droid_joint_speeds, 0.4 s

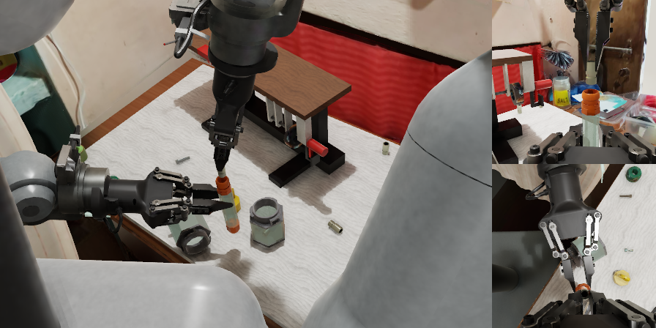R joints 96 71 -121 109 94 -26 -50, 382 -44 229, 0 26 -97, 100 0 0, 11. L joints 154 29 -95 -115 -68 -11 20, 381 -40 152, 15 -97 -21, -99 -15 1, 20. Camera -123 -199 736, 69 16 -70, 12 -99 -12

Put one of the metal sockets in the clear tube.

[0.01, 0.02, -0.06, 0.03, 0.03, 0.07, 0.03, 1.00, 0.00, 0.00, 0.00, 0.00, 0.00, 0.00, 0.00, 0.92]
